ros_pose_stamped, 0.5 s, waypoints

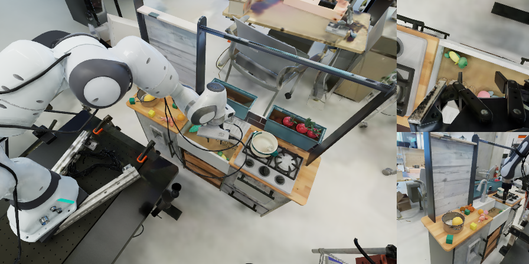R 578 -318 63, -7 -13 -99, -34 93 -10, 61. Camera 134 -515 926, 44 29 -85, 56 -83 0
pose: {position: {x: 0.5784, y: -0.3185, z: 0.0634}, orientation: {x: 0.173, y: -0.982, z: 0.059, w: 0.047}}
gripper: {position: 0.0612}

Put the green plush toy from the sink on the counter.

pose: {position: {x: 0.6020, y: -0.3504, z: -0.0080}, orientation: {x: 0.202, y: -0.976, z: 0.060, w: 0.046}}
gripper: {position: 0.0614}
